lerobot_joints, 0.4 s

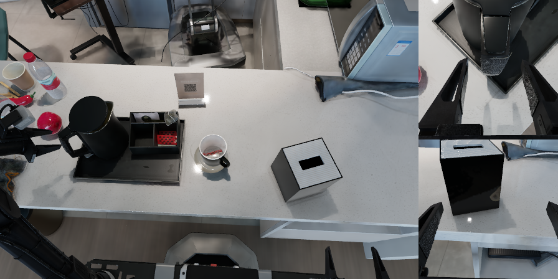R joints 1 0 -2 2 2 -1, 121 -323 163, 100 5 -4, 5 -100 2, 101. L joints 39 122 -114 75 -46 83, 364 473 191, 50 -50 -71, -70 -71 0, 51. Camera 67 18 855, 44 2 -90, 6 -100 0
{"right_j1.pos": 0.8, "right_j2.pos": 0.3, "right_j3.pos": -1.9, "right_j4.pos": 1.9, "right_j5.pos": 1.6, "right_j6.pos": -1.1, "right_grip.pos": 100, "left_j1.pos": 39.4, "left_j2.pos": 122.3, "left_j3.pos": -114.0, "left_j4.pos": 75.0, "left_j5.pos": -46.1, "left_j6.pos": 82.5, "left_grip.pos": 51}

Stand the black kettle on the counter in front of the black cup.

{"right_j1.pos": 0.8, "right_j2.pos": 0.3, "right_j3.pos": -1.9, "right_j4.pos": 1.9, "right_j5.pos": 1.6, "right_j6.pos": -1.1, "right_grip.pos": 100, "left_j1.pos": 32.6, "left_j2.pos": 121.4, "left_j3.pos": -101.0, "left_j4.pos": 57.3, "left_j5.pos": -45.4, "left_j6.pos": 74.6, "left_grip.pos": 43}
